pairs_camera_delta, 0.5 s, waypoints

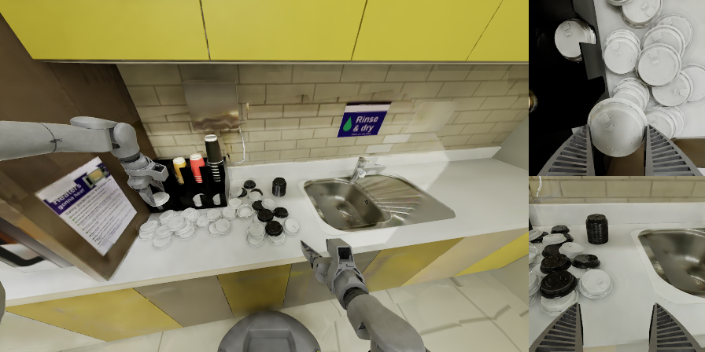R 191 254 574, -4 -6 100, 100 -3 4, 88. L -497 96 707, -14 67 73, -3 73 -68, 68. Base. Camera 648, 0 -81 -58

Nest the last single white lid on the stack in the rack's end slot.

R: position x=+0 y=+0 z=+0 rotation rx=-0.1 ry=+0.0 rz=+0.0 grip=+1 | L: position x=-66 y=-43 z=+56 rotation rx=+6.3 ry=-3.4 rz=-2.0 grip=-4 | base forward=+0 left=+0 turn_left=+0.0
